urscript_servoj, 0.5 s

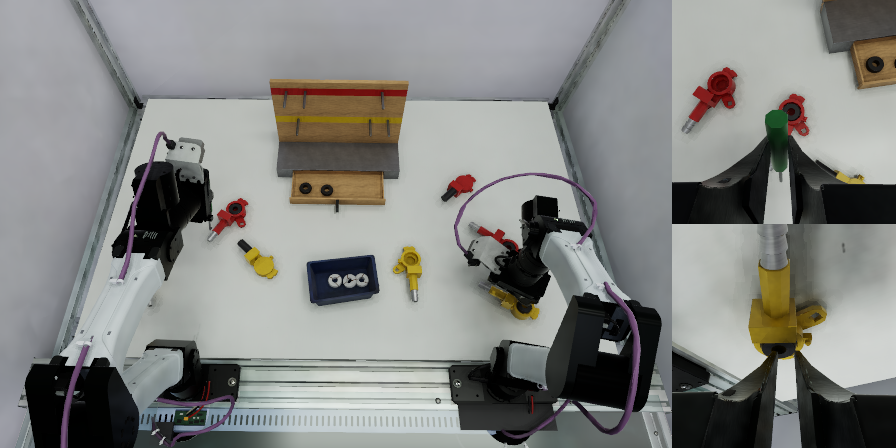R joints -10 73 40 -57 -1 -70, 164 -367 46, 2 0 -100, 87 -50 2, 14. L joints -2 58 39 -9 6 3, 330 279 175, 88 -13 -47, -15 -99 -1, 15. Camera -174 16 938, 50 0 -87, 1 -100 0
servoj([-0.1765, 1.2693, 0.7030, -0.9867, -0.0095, -1.2273]) # right
rq_move(216) # right
servoj([-0.0340, 1.0089, 0.6843, -0.1535, 0.1020, 0.0578]) # left
rq_move(214) # left

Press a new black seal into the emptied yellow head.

servoj([-0.1796, 1.3244, 0.6177, -0.8718, -0.0101, -1.2337]) # right
rq_move(219) # right
rq_move(255) # left
